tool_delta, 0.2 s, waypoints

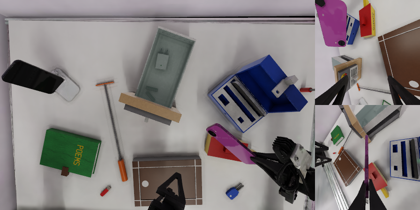R 239 405 -167, -64 75 17, 64 41 65, 8. L 31 422 -252, 38 81 44, -22 55 -81, 84. Camera 599, -2 100 -8, 100 2 0

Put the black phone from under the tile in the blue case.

R516570481468515482492 L497507496498498500501
